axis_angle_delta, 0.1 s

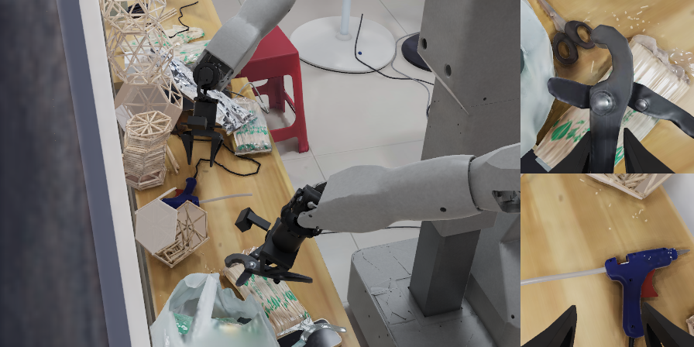R 657 -134 99, 25 59 -77, 92 -40 0, 51. L 598 258 110, 35 -23 -91, -54 -84 0, 26. Base. Head 0 57. Camera 888 1266 1215, -20 -75 -63, -96 26 0

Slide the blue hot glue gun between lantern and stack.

right position: -0.4 0.1 0.0; rotation: -0.53 -0.45 -0.72 0.6; gripper: 5.2
left position: 0.0 0.1 0.1; rotation: 0.75 -0.36 0.55 0.8; gripper: 0.0
base: 0.0 0.0 0.0
